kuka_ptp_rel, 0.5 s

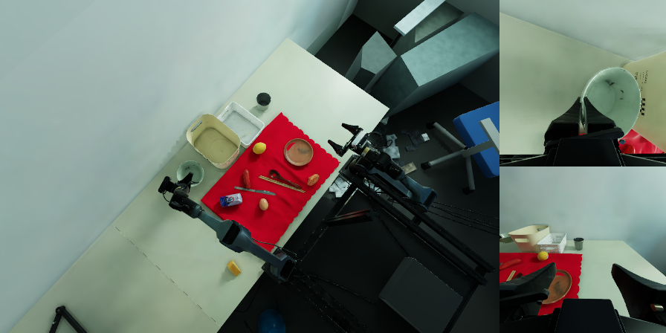R joints 2 1 0 -5 17 5, 178 -306 194, 98 -1 -19, -1 -100 -1, 100. L joints 9 146 -132 -22 64 4, 583 314 91, 39 -27 -88, 12 -93 34, 4. Camera 195 311 1376, 16 -20 -97, -77 -64 1

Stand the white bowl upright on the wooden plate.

L: PTP_REL {A1 -0.02, A2 0.20, A3 -0.35, A4 0.05, A5 0.17, A6 -0.10}
L: GRIP(0.0)
